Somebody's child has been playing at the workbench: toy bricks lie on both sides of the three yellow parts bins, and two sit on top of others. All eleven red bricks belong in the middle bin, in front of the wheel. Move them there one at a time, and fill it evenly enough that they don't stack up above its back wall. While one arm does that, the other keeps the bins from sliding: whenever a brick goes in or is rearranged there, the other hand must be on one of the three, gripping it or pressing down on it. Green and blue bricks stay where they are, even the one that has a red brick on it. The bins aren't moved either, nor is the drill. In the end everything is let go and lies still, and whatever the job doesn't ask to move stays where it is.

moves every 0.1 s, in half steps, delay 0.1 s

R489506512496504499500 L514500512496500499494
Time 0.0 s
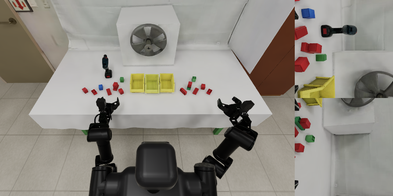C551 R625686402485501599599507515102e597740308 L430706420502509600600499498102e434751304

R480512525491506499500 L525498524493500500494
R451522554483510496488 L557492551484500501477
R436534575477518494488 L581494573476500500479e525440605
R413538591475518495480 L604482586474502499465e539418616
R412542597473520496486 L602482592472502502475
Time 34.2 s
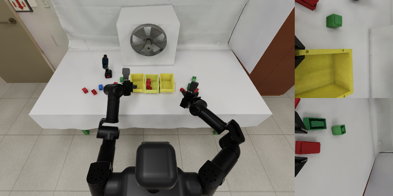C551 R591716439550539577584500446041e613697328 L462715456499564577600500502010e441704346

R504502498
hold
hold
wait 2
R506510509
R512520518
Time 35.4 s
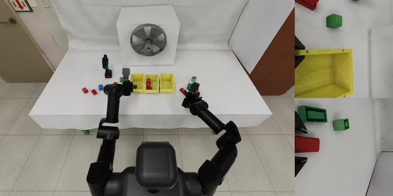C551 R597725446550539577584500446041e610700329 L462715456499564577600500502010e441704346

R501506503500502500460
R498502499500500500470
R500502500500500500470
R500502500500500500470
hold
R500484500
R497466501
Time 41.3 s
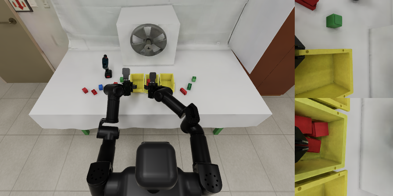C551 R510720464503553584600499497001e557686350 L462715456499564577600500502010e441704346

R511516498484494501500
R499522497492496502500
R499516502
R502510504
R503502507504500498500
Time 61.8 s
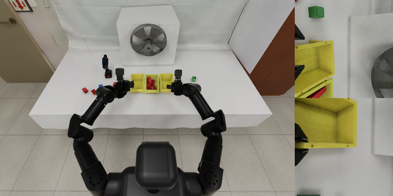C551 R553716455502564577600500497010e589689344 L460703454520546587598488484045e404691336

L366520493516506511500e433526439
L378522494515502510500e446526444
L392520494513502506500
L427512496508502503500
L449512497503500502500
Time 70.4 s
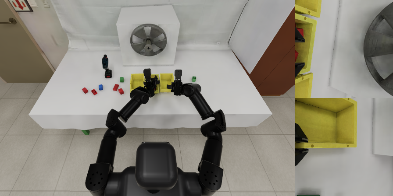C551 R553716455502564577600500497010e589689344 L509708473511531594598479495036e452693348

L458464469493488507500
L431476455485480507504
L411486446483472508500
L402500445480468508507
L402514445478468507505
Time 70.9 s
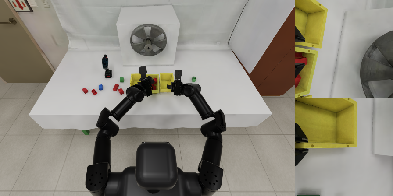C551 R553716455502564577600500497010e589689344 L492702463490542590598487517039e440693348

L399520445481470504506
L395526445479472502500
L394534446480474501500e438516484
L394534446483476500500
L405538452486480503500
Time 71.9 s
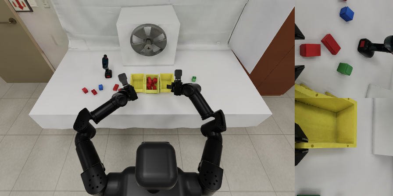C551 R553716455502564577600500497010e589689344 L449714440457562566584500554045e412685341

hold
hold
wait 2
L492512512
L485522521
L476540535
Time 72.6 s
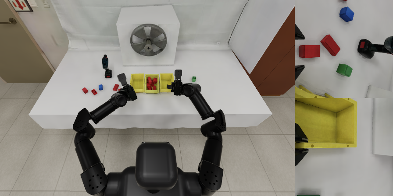C551 R553716455502564577600500497010e589689344 L447715442458562566584499554045e411685341

L473552542
L476546535e513498506
L484534523e511492505
L494512513501500503460
L498502503500500500460
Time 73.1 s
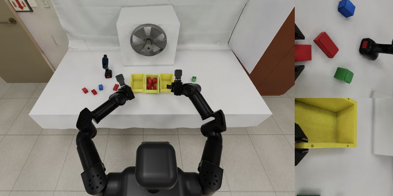C551 R553716455502564577600500497010e589689344 L442724449457562566584500554040e414686342

L503498502500500500467
L503500502500500500470
L503500502500502500470
L503500499500502500470
hold
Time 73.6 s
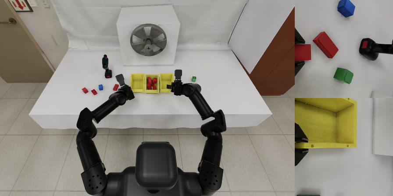C551 R553716455502564577600500497010e589689344 L442725450457562566584500554031e414685342

hold
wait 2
L500482500
L500464500
L511424502502502497490
L521394505503506495490
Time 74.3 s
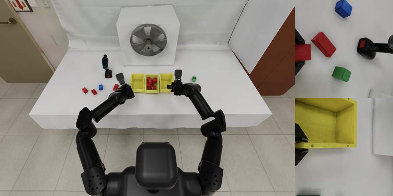C551 R553716455502564577600500497010e589689344 L442720449458562566584500554031e414683342

L556388510507518490490
L588400509509528487490
L615436509510536482490
L629462511510540478490
L635490508505540479490
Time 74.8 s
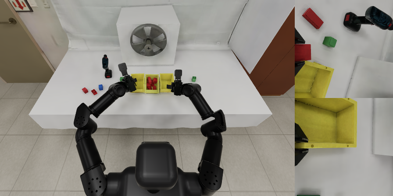C551 R553716455502564577600500497010e589689344 L462698452481561577593487533031e417674343

L634500507504538481490
L632510508502532482490
L630514509500528483490
L619518507499524487490e567520519
L602518507500518490490e565520515
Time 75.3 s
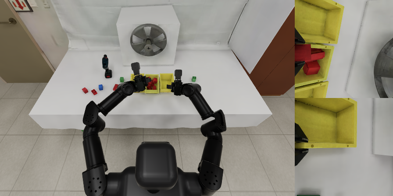C551 R553716455502564577600500497010e589689344 L496698454516558580596470502031e428675346

L573516504497512491490
L544512503498508496490
L518506502
L507502500
hold
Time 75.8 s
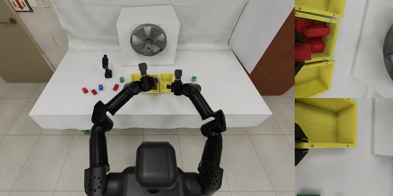C551 R553716455502564577600500497010e589689344 L509700455526558577594466495031e437677348

hold
hold
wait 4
L502506508501498498490
L500510517499496497490
L501526530499494494490
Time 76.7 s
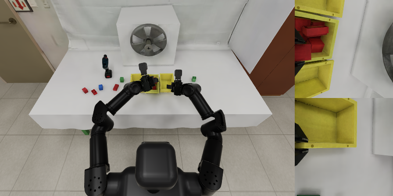C551 R553716455502564577600500497010e589689344 L510700456525558578594465495031e439677348

L500538539499492494490
L499550533498494496490
L497552525
L494544515
L496532509
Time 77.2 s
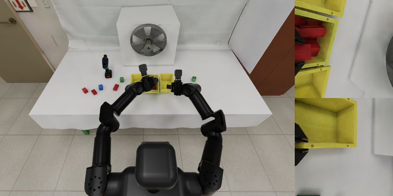C551 R553716455502564577600500497010e589689344 L510709464525557579592462498031e446680349

L499516504
L499508502
L500506500500500500514
L500504500
L500504500
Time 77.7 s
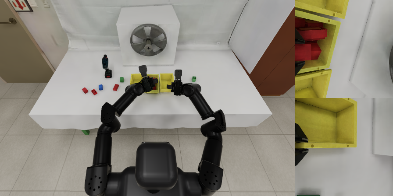C551 R553716455502564577600500497010e589689344 L510711465524557579593462499036e448681349

L500506500499500502495
L500504500499500502492
L500502500500500500494
hold
hold
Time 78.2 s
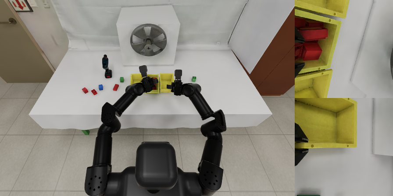C551 R553716455502564577600500497010e589689344 L510712464524557578593463499036e448681349

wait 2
L498484496
L497468493
L470458487501494503500
L442458482501486506500
L408472478502480508500
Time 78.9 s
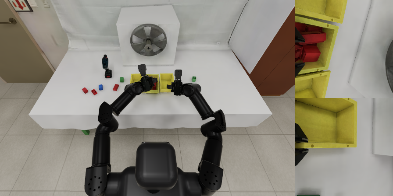C551 R553716455502564577600500497010e589689344 L505707463520558579594465503036e443680349

L394484474502478511500
L383498473501476513505
L383502473500476514505
L380506473500474514506e436528480
L376508473500474514500e440530478
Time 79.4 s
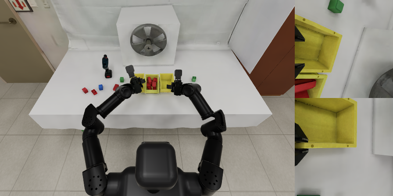C551 R553716455502564577600500497010e589689344 L475704457494558581594476524039e422681345

L377514471498476511500
L373510473498476511500
L370512474497476512500
L370516474497476512500
L368522473495478511505
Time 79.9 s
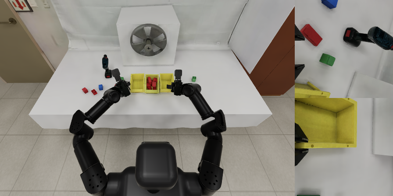C551 R553716455502564577600500497010e589689344 L441707450469557576588488546042e407686338

L367524472496480509505
L366526473496482509505
L367530472494482508500
L379528475494484508500
L389526477495488507500
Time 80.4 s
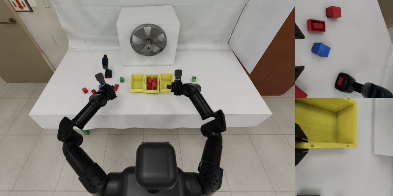C551 R553716455502564577600500497010e589689344 L407713443452557567580496561047e395687329

L424520484497492505500e479514478
L447516488498494503500e487512487
L480508494
L489502498
hold
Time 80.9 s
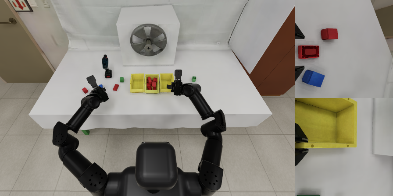C551 R553716455502564577600500497010e589689344 L392716440447556563576500565048e390689325

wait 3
L494510508
L488522518
L479540527
L472550534
L475542526
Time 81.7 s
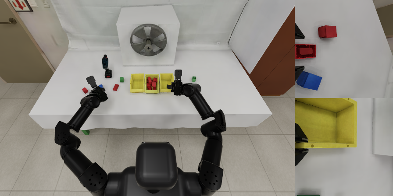C551 R553716455502564577600500497010e589689344 L389721445447556564577499564048e392689326

L481530516
L492514509500502500460
L499506502500502500460
L500500500500500500464
L500500500500500500470
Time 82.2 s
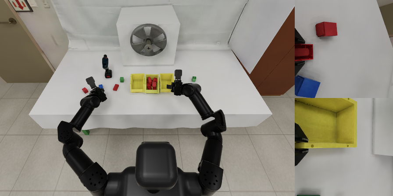C551 R553716455502564577600500497010e589689344 L386726448447556564577499564031e394691328

L500500500500500500470
L500500500500500500470
L503484499
L503466499
L539440503499506502490
L576424506501512503490
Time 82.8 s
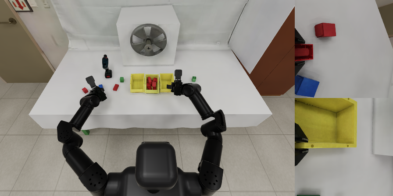C551 R553716455502564577600500497010e589689344 L386723448447557563577501564031e395689329

L616430511501520503490
L627442509499522502490
L632452508498524503490
L632456508499524504490
L636464506499522504490e546500532
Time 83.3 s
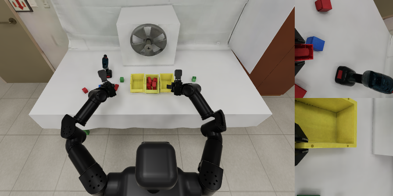C551 R553716455502564577600500497010e589689344 L415710449457557570587505550031e401684334

L636470506499522504490e552500533
L638476507499522502490
L632478506499520504490
L632478506499518504490
L635484505499518504490
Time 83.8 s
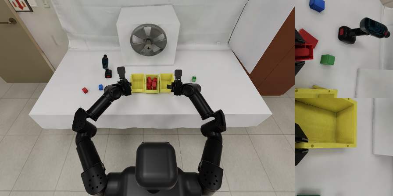C551 R553716455502564577600500497010e589689344 L449704451468556576594509533031e415683342

L635486505501518503490
L632490506501516503490
L629492506499514504490
L632494506499514504490
L618496505501512503490
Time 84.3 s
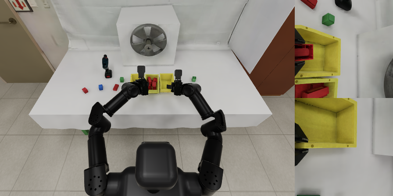C551 R553716455502564577600500497010e589689344 L483703452478556580598512518031e435679348

L601498504501508503490
L568498503
L548496501502504501490
L518496502
L504496501
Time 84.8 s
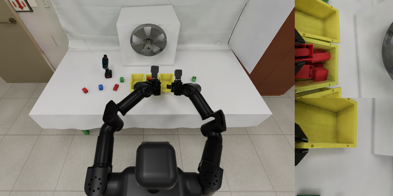C551 R553716455502564577600500497010e589689344 L503704453482556581598514512031e452677348

L502494501
L501494503
L502496501
L503496499
L503496499
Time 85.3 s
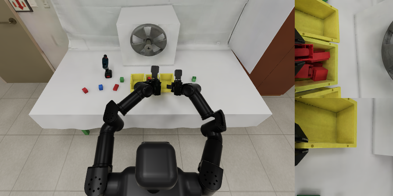C551 R553716455502564577600500497010e589689344 L503703453482556581598514512031e453677348

hold
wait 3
L497514501499498497490
L497526501502496494490
L497554498499496494490
L497570498
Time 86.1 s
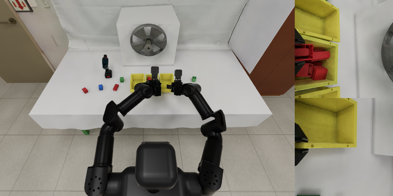C551 R553716455502564577600500497010e589689344 L503706453482555582598511514031e452679349

L497560498
L498544499
L497522501
L498512499
L498506499500500500514
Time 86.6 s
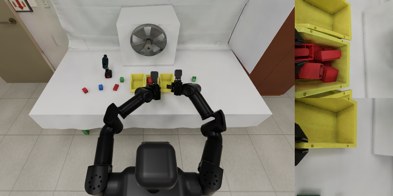C551 R553716455502564577600500497010e589689344 L503715453482556581598511515031e451684349

L497504501
L497506501
L497506501500500500495
L497504501500500500492e496492499
L497502501498500499494e497490501
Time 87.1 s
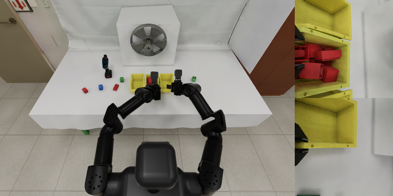C551 R553716455502564577600500497010e589689344 L503716453482556581598510515039e450684349

L499494502
hold
hold
hold
L507496505502506497500
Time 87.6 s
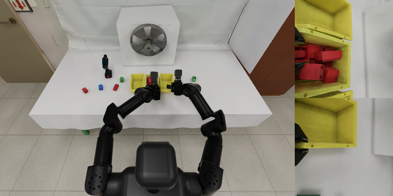C551 R553716455502564577600500497010e589689344 L503716453482556581598511515035e450684349

L510492510505510493500
L511486520505518489500
L518480527507526486500
L507482532507516490500
L503490531505508496500
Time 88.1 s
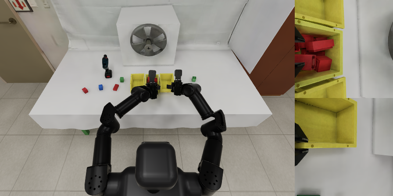C551 R553716455502564577600500497010e589689344 L507713458499553585600501500035e447683349

L502498528
L499500526503500499500
L500500522
L499500519
L500498510
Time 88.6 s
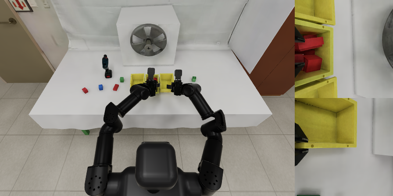C551 R553716455502564577600500497010e589689344 L507712464503551586600499497035e451681349

hold
hold
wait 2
L501486496
L500470493
L475462490500494500500
